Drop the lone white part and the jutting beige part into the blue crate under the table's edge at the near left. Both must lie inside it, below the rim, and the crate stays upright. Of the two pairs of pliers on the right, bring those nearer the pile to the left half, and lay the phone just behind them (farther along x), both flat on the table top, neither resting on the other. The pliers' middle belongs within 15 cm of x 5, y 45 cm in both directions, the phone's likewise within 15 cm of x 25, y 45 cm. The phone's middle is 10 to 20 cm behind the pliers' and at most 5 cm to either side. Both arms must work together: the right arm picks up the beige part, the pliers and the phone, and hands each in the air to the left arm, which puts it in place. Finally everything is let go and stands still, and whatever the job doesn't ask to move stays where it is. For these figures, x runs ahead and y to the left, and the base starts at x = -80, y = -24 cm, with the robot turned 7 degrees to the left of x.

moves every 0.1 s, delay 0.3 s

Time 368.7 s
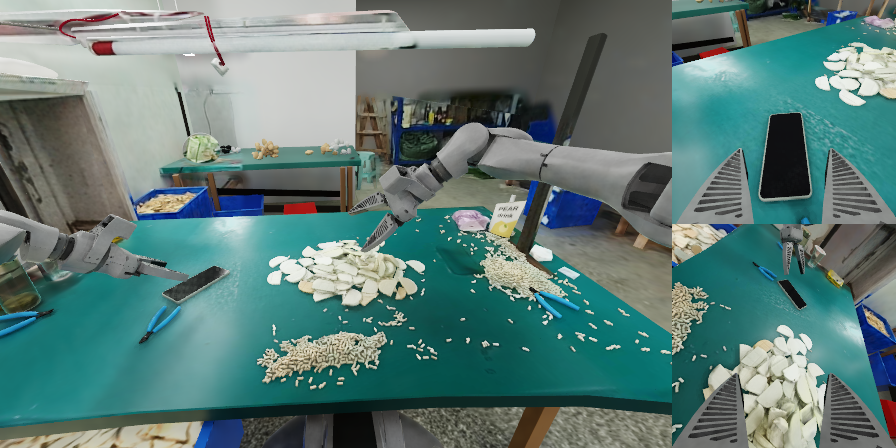C525 R508583419430568521477451584111e595537321 L380609415540568562583501445107e380536286 E500527

hold
hold
hold
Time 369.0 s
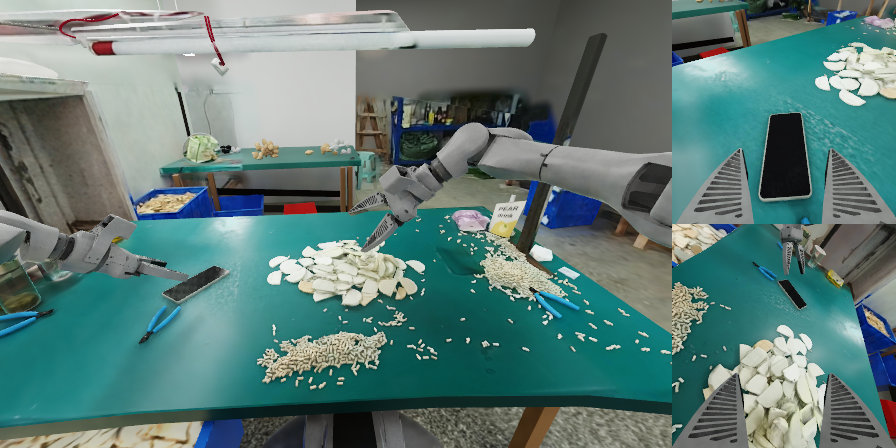C525 R508583419430568521477451584111e595537321 L380609415540568562583501445107e380536286 E500527

done
